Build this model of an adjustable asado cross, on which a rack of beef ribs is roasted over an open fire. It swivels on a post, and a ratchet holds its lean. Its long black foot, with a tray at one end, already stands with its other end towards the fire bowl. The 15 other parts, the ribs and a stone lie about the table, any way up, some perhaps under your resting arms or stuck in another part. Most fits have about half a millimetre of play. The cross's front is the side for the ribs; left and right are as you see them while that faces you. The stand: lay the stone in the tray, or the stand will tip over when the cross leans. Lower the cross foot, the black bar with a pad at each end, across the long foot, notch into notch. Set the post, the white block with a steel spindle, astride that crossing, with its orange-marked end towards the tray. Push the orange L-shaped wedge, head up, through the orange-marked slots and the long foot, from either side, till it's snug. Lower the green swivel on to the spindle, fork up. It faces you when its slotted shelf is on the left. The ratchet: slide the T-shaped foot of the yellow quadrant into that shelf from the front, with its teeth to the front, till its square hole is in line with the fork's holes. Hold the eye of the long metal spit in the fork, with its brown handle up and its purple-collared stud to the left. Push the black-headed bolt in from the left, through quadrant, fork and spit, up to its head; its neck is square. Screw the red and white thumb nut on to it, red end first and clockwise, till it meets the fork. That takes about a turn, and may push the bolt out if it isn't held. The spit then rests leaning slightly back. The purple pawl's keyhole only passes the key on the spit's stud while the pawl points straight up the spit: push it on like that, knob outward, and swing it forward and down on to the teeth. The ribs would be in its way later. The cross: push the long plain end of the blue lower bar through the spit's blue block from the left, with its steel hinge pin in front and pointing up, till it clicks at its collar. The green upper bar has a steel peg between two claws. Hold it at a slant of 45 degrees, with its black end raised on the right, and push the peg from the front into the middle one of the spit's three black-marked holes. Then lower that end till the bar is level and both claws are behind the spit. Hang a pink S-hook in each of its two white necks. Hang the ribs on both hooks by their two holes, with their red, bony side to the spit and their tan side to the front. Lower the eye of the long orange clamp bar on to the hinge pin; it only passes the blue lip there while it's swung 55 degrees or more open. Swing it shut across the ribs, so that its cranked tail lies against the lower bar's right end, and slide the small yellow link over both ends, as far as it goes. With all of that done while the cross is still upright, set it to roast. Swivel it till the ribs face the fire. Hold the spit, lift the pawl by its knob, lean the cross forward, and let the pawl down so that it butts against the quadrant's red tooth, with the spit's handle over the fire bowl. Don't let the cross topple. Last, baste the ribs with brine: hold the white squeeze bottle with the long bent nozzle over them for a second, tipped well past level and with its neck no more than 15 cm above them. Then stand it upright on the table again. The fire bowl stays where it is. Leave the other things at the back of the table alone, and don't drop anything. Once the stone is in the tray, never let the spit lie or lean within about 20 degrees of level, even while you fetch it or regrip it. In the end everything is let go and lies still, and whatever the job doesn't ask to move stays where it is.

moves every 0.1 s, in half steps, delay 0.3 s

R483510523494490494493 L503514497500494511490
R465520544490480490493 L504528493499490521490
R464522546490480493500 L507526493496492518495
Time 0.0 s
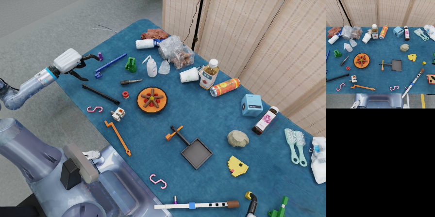C563 R559661245503575566547441566096e517598175 L419668382565576507555447564096e348602344

R465522544489480492494 L506526494497490520489
R461524551487476490494 L506528494499488524489
R464520546490480493500 L508526491496490518500
R467520546489480492493 L508526491496490518490
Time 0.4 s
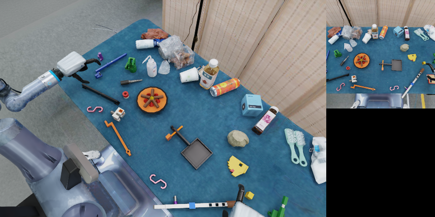C563 R553665252500579561536443574091e519599177 L419673381553584511558454568086e349603345

R461524551487478490493 L507530493497490523489
R464520546490480493500 L510524493496492516495
R462522544490480493494 L508526494497490517490
R461524551489476489494 L507530493497488523489
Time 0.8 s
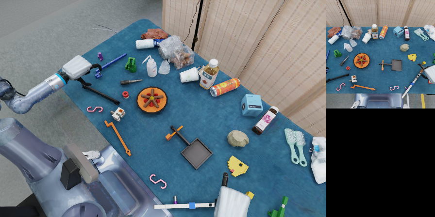C563 R547669261498584554521448583081e522600182 L420679380537592514560465572070e351605346

R464520546490478493500 L511526491497490517495
R465520544489480492494 L510526493497488517490
R461526549486478489493 L507530493497488523490
R462520544489480492500 L510526490497490517500
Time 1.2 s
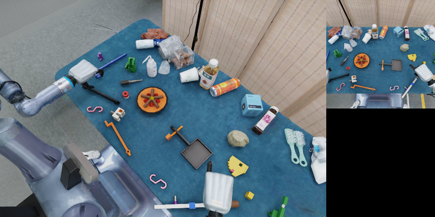C563 R539673271496588547505453588073e525600188 L421685379522597515559475577057e356611348

R464520546490480490494 L508526491497490517490
R461524551489476489493 L507530493499488524489
R462520544490480493500 L508526494499490518495
R465520544489480492494 L508528491497490517492
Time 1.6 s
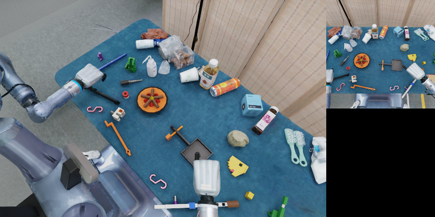C563 R533677279496592539489461592065e528599194 L422690377506599515557484581045e364620349

R461524551487478490494 L504532493499488524492
R464520546490480490500 L508528491497490520500
R465520544490480490494 L504534496499492513500
R462524550487478490493 L497544500500492511500
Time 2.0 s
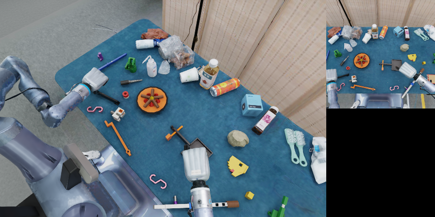C563 R526682288497595531474470592054e530599202 L422696376489598514552494585031e373628349

R467518546489480492500 L496542499499496510500
R467520546490480490494 L501520499
R464524551487476487494 L501504499
R465520544490480490500
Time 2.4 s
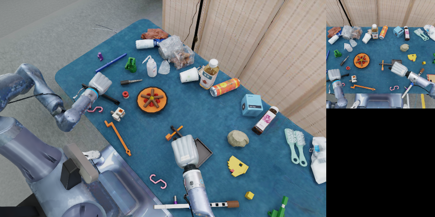C563 R518686298500597523459479589046e531599213 L422704376478597513548499588029e381634347

R468518541490482490494
R469520540489482492493
R469516540491482492500
R478514529494486492500
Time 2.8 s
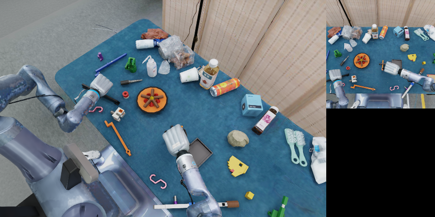C563 R512690307504599516446489583038e531598224 L422705375477597512548500588029e382635346

R486518517494490494500
R493522513496494496500
R496522510
R494518506499496499500
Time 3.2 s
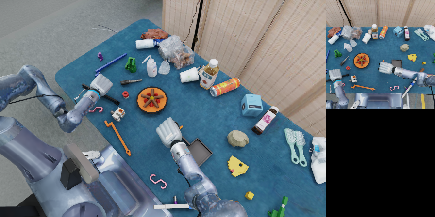C563 R507693313507599511437496578033e529598233 L423705375477597512548500588029e382635346

R497514506
R496512507499496499500
R494512509
R496512507499496499500
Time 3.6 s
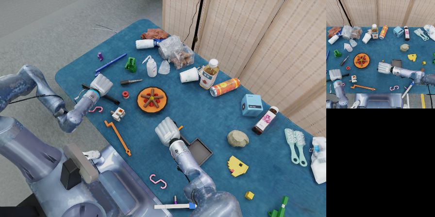C563 R506697315508599509435498576033e528600237 L423705375477596512548500588028e382635346

R496508504
R499502501
hold
hold
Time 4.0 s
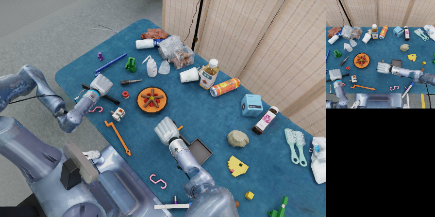C563 R505699316509599508434500575033e527602239 L423705375477596512548500588028e382635346

hold
R501510501
R501518501
R499518499
R499516499
R500516500
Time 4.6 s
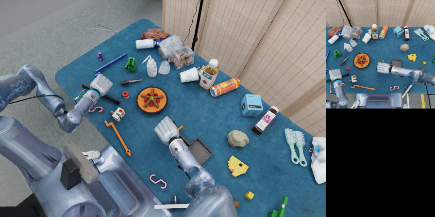C563 R506700317509599509433500575033e526603239 L423705375477596512548500588028e382635346

R500516500
R500514500
R500512500500500500484
R501512501500500500484
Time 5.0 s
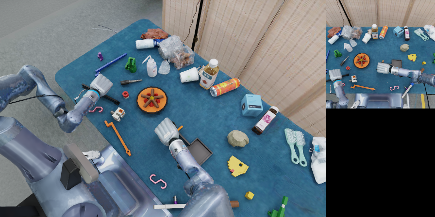C563 R506703317509599508433500575033e526605240 L423705375477596512548500588028e382635346

R501506501500500500480
R500502500500500500488
R499502499500500500491
R499502499500500500491
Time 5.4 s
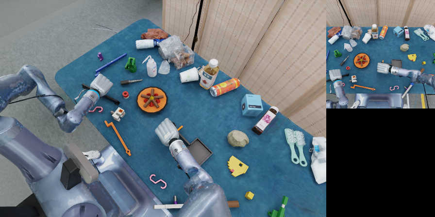C563 R506705317509599509433500575014e525607241 L423705375477596512548500588028e382635346

R499502499500500500491
hold
hold
hold
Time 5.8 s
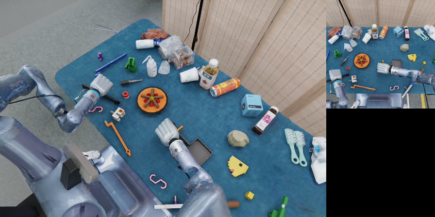C563 R506705318510599509433500575013e525607241 L423705375477596512548500588028e382635346

hold
R499496499494500506491
R497494497490500510491
R500492497489498509491
R501490496489498509491
R493494490494498503491
R487496485
R479496482
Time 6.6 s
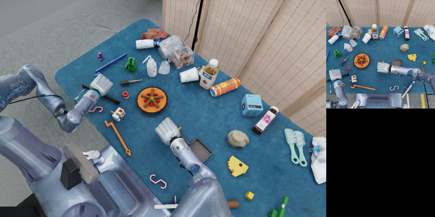C563 R505705317501600502434500575013e524605243 L423705375477596512548500588028e382635346

R483494483
R479494479
R477496475
R498468456
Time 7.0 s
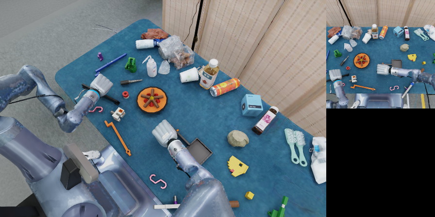C563 R501704313501600500433501574013e525603242 L423705375477596512548500588028e382635346

R522442438
R547450440504502499491
R554472444506502497491
R552484450
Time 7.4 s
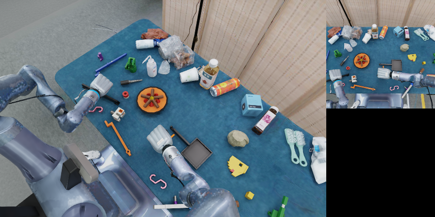C563 R497701305500600500433500574013e528600236 L423705375477596512548500588028e382635346

R535488467
R527490473
R525492471
R525494471499500499491
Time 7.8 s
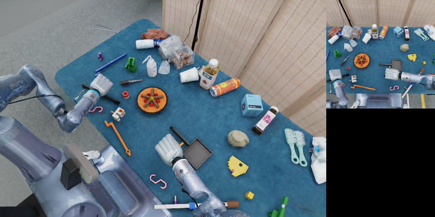C563 R506695294501600501434500575013e530593228 L423705375477596512548500588028e382635346

R520496477
R517494483
R515496487
R514496489
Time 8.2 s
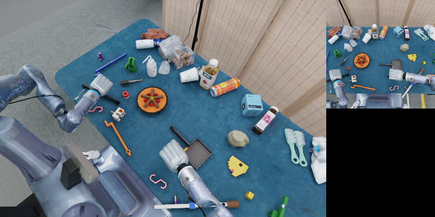C563 R510694289501600501434500575013e531592225 L423705375477596512548500588028e382635346

R511496489499500501491
R513496487
R514494491
R510494496
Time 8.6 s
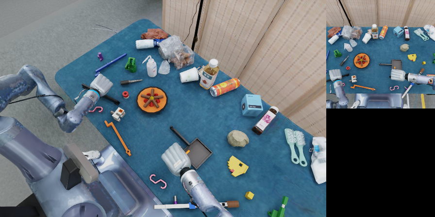C563 R512694286501600500434500575013e531591223 L423705375477596512548500588028e382635346

R507496498
R504496501
R504498501
hold
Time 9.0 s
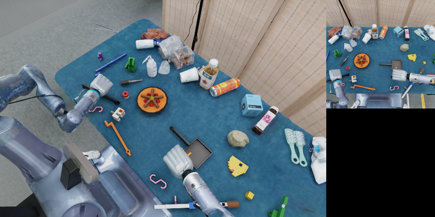C563 R513694284500600500433500575013e531591223 L423705375477596512548500588028e382635346

hold
hold
hold
L496512501
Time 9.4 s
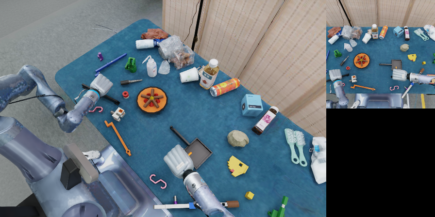C563 R513694284501600500434500575013e531591223 L423705375477596512548500588028e382635346

L494520503
L494518500
L496514499
L494516500
L494518500
L494514500
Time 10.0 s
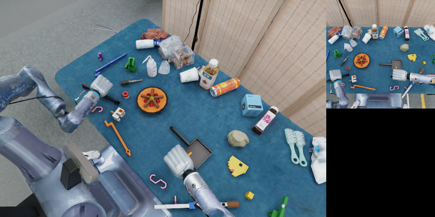C563 R514694284501600500434500575013e531591223 L422708376477596513548500588028e381635346

L496512501499500499483
L494512503499498499483
L496506504500500500484
L497502500500500500491
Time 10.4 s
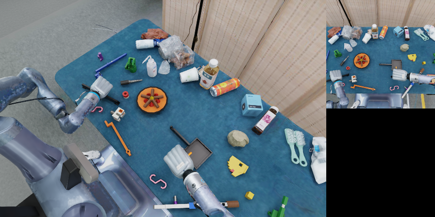C563 R514694284501600500434500575013e531591223 L421711376477597512548500588024e381636345

L499502499500500500495
L499502499500500500495
L499502499500500500495
hold
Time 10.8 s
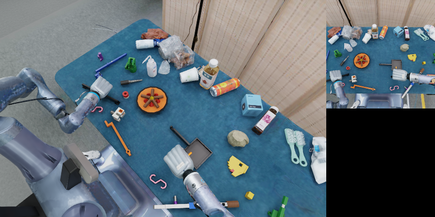C563 R514694284501600500434500575013e531591223 L421712376477597512548500588009e380636345

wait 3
L503470500
L507440498500504500495
L535436504503518497495
L557454499501530499495
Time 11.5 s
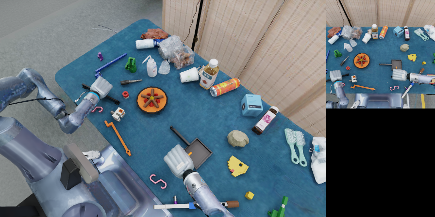C563 R514694284501600500434500575013e531591223 L420711376477597512548501588009e380636345

L549472498501524499495
L552476498503524497495
L564476495501532499495
L554478497503526497495
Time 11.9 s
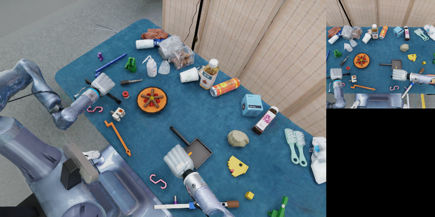C563 R514694284501600500434500575013e531591223 L427702375479597514558501581009e381630350

L549478498504526499495
L561478495503532500495
L554478497503526497495
L551480497503526497495
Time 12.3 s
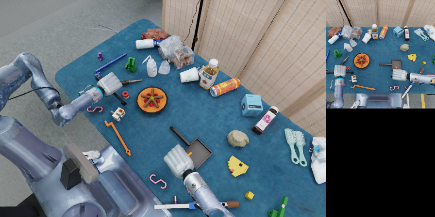C563 R514694284501600500434500575013e531591223 L437699373482597518572500570009e383625353

L562478494501532499495
L554478497503524497495
L551478497503524497495
L562478491501532499495
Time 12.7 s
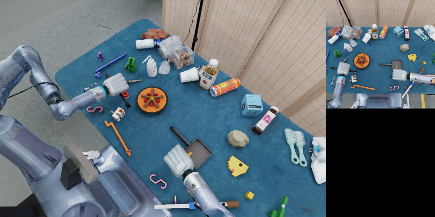C563 R514694284501600500434500575013e531591223 L447696372486597521584500554009e385620356

L552478495503526497495
L549482492503526497495
L559482488503534500495
L549482492504526499495
